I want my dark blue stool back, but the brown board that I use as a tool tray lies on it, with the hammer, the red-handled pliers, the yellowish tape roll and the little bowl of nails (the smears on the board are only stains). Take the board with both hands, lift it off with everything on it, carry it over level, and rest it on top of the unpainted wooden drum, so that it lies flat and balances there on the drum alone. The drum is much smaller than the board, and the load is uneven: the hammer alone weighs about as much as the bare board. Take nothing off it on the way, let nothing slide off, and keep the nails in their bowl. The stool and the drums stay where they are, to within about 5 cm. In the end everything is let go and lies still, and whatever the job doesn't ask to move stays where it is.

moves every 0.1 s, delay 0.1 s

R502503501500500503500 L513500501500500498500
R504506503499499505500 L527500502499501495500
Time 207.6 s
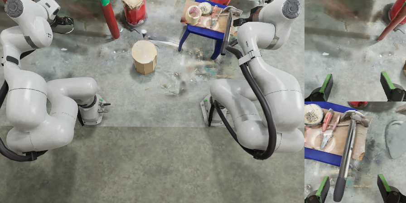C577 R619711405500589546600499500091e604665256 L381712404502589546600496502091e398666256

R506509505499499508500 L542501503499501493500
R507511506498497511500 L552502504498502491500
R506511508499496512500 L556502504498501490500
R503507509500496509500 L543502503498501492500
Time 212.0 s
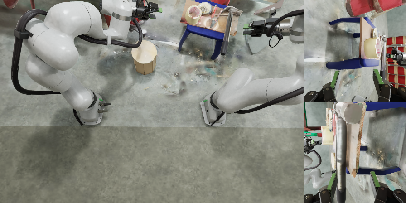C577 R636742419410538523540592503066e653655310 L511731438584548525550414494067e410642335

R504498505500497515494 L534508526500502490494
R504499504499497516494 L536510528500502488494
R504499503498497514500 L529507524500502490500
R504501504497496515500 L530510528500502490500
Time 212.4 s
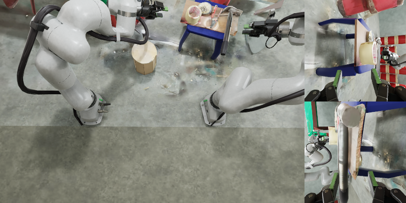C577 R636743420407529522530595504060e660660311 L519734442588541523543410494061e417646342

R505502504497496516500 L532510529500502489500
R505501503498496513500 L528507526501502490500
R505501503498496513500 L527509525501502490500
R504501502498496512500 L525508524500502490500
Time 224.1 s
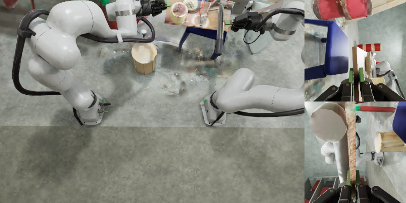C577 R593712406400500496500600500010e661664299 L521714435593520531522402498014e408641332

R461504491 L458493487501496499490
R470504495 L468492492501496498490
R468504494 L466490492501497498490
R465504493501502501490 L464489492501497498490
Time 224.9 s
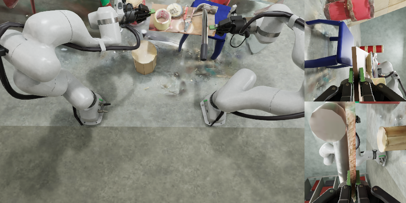C577 R570713399400501494502600498010e658661297 L497716426591522535524403499015e392639319

R455501488502503502490 L455483489501499497490
R455501487502503502490 L455483489501500496490
R456500487503503502490 L456482489500500496490
R455501488503504502490 L456484490500500496490
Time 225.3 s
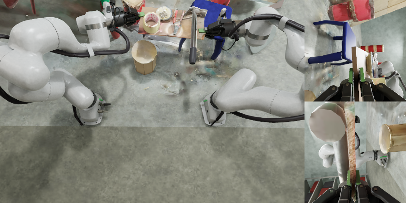C577 R556714394400502494502600498010e657661296 L483716422591522535524403498015e383640310

R455503488503504502490 L456484491500500496490
R455504488503504502490e513509510 L456486491500500496490
R469502493502503502490e511507509 L469484496500500496490
R471506494503503502490 L471488497500500496490
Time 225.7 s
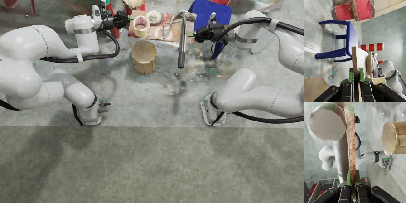C577 R543716389400501495501600498010e658661298 L470718417591522534524403498015e377642302

R470510494503504502490 L471492498500501496490
R466514493503504501490 L467495498500501496490
R464519491503504501490 L466501498499501496490
R464522491503504500490 L466504498499502496490
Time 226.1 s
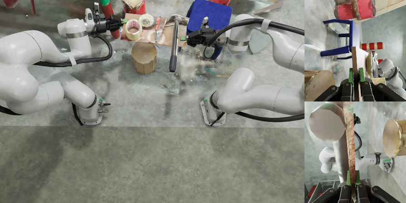C577 R534719386400500497500600497010e658660303 L461721415592522533524403497015e374644298

R468523492503504500490e500495541 L470504499500502496490
R470527492504503500490e494492546 L472506500501502496490
R471531493504503499490 L473509501501502496490
R475530495504503499490 L478508504501502496490
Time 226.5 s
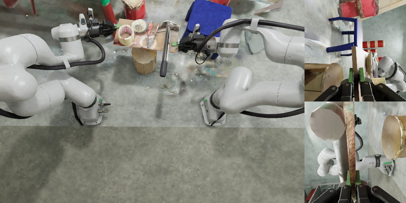C577 R522726381400499500499600497010e657658315 L450729411592522531524403498015e373644297

R476534495504504499490 L479512505501503496490
R476537495504504499490 L481515507501504497490
R482531497504503498490 L486510508500503497490
R483534496504502499490 L488514509500504497490
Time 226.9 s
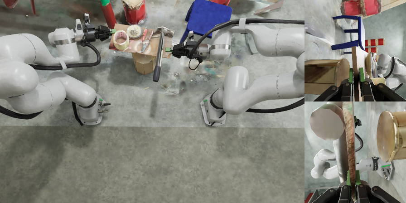C577 R516734378400499504499600496010e651654326 L444736409593521530523403497015e374643301

R483535496504502499490 L488516510500504497490
R484538496505503499490 L490519511500505497490
R485540497505502499490 L491523512500505497490
R490535500505501498490 L495520514500504497490
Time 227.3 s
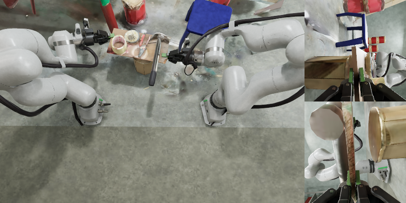C577 R511744374400499508498600495010e641650337 L440744407594521527522403497014e377641310

R494531504506500498490e451491529 L499517515501503498490
R497524506506499498490e464496523 L501512516
R499519507506499499490 L503508517
R500514506506499500490 L504504517
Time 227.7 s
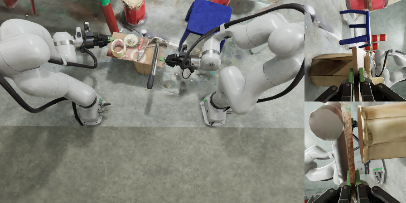C577 R509753373400500509500600495010e628648345 L438752407595521525522403497014e382640322

R500511505505499500490 L504503517
R500509505505499500490 L504501516
R500507504505499501490e504509518 L504500516
R500507504505499501490e507510518 L504499516
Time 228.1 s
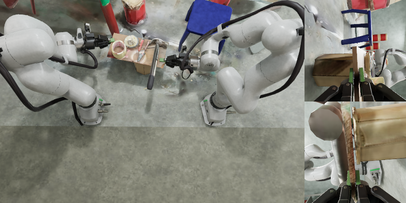C577 R509757374400501509501600496010e624648349 L438755407595521525522403497014e385640327

R500506504505499501490 L505499515
R500505503505498501540 L505498515501500498540
R501506503504498501540 L505499514500500498540
R501507503504498500540 L504499514500500498540
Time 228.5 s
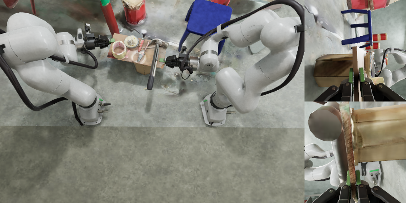C577 R509757375401499510499600496016e624650352 L439756407595520524522403495019e386640330

R504515497504497497540 L500500517500499498540
R507521491504497496533e512513516 L495504520500497500531
R509525487504496494524e512513516 L492506522500496501522
R518525485504496494514 L483504520500496501512
